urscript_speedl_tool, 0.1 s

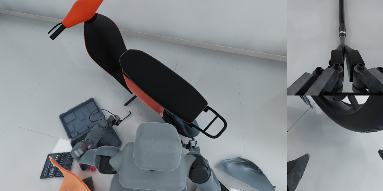R 404 1419 376, -14 59 80, 98 -1 18, 101. L -233 1485 581, 44 79 43, 70 0 -71, 6. Camera 1515, 0 86 52, 100 0 0

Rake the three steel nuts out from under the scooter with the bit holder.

speedl(in_tool([0.000, 0.000, 0.000, 0.00, 0.00, 0.00]), a=5) # right
rq_move(0) # right
speedl(in_tool([-0.032, 0.023, 0.017, -0.26, -0.19, 0.31]), a=5) # left
rq_move(255) # left
